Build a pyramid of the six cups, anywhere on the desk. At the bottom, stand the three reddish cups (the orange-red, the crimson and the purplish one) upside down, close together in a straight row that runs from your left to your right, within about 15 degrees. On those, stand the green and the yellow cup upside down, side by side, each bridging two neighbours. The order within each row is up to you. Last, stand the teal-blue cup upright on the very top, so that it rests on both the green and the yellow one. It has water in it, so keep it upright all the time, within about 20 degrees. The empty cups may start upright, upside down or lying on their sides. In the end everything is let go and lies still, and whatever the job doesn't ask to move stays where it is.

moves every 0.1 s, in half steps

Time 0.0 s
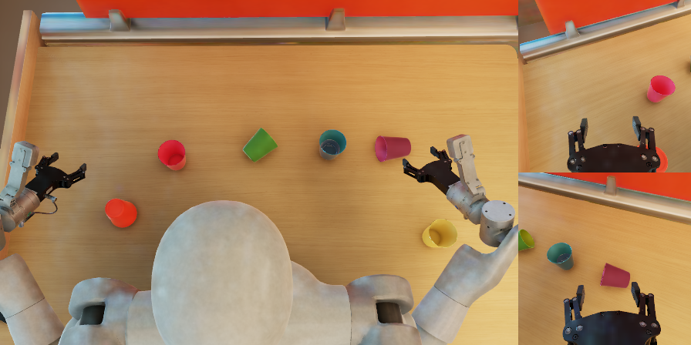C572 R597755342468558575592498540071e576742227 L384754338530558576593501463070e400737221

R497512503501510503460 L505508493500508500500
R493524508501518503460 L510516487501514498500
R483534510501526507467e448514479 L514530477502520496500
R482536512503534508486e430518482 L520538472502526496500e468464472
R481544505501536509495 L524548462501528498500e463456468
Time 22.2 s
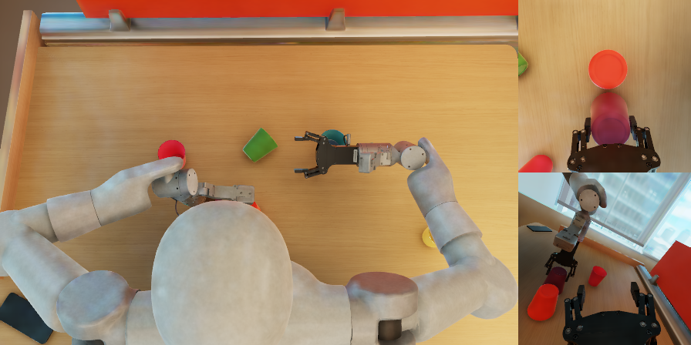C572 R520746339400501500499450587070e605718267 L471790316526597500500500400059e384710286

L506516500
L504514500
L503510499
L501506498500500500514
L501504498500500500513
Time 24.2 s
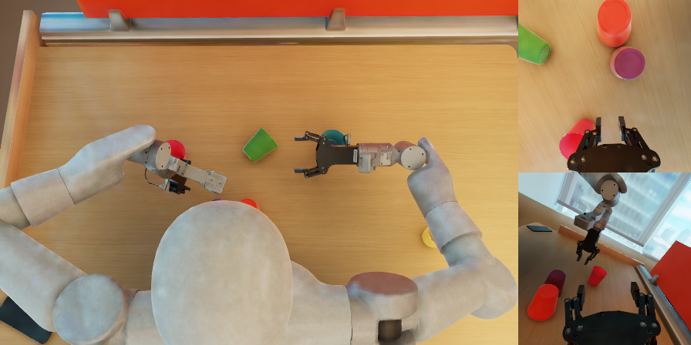C572 R520746339400501500499450587070e605718267 L452776332518598503467509406026e378691287

L448504542508524507500
L456502534507518505500
L456506534506518507500
L454512538506522507500
L460512534506516507500
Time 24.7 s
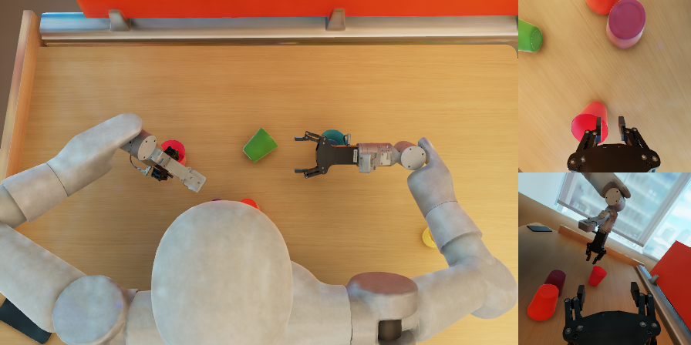C572 R520746339400501500499450587070e605718267 L441778341514599506449512415026e377688286

L468512526505516504500
L471512523505516504500
L473512524505512504500
L480508518503510503500
L485506515503508503500
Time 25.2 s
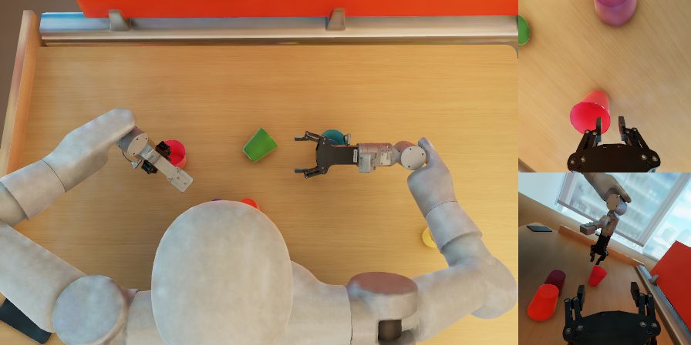C572 R520746339400501500499450587070e605718267 L435781346512599508438513422026e377688286

L492504510504506502500
L493504508502506501500e502488505
L491504507501506503500e503486508
L490502509503506503500
L494504509503508503500
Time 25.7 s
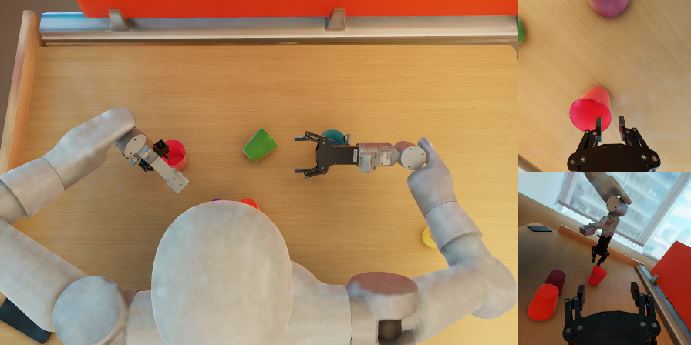C572 R520746339400501500499450587070e605718267 L433782348511599509433514427026e378687287

L492504510503508503500
L492504510504508502500
L495502507
L495500502
L497500501
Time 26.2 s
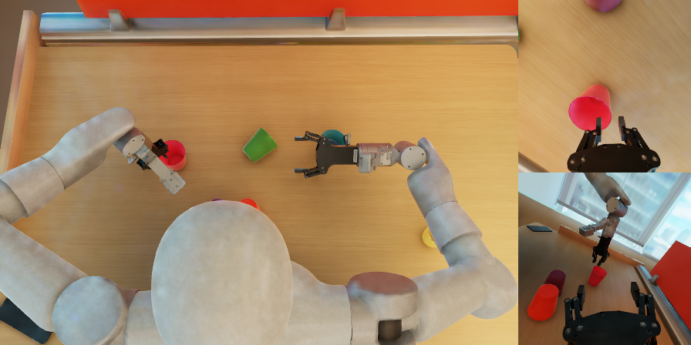C572 R520746339400501500499450587070e605718267 L432783349510599510430515430026e378687288

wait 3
L500508504
L501518507
L503528503
L503534499
L503532497
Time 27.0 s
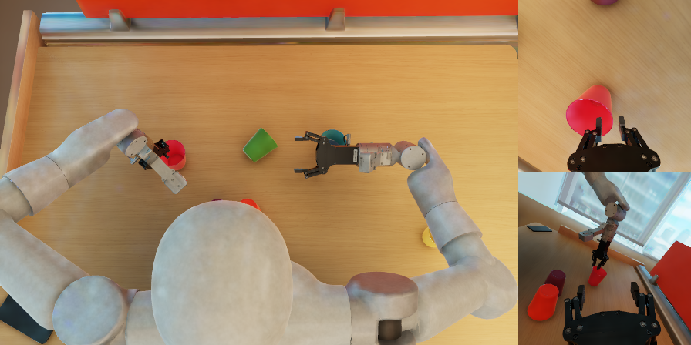C572 R520746339400501500499450587070e605718267 L432788350510599511430515430026e379688289

L502530496
L501522498497500501490
L502516496497500501490
L503508497500500500477
L502506496500500500482
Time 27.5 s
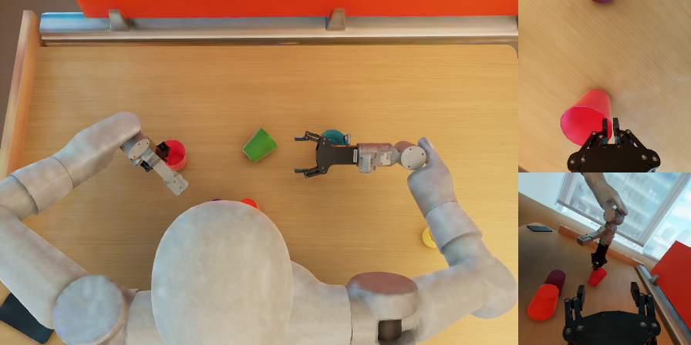C572 R520746339400501500499450587070e605718267 L432792350510599511430514430005e380690290

L501504498498500499492
L501504498
L502490496
L502478496
L519460497504504491499
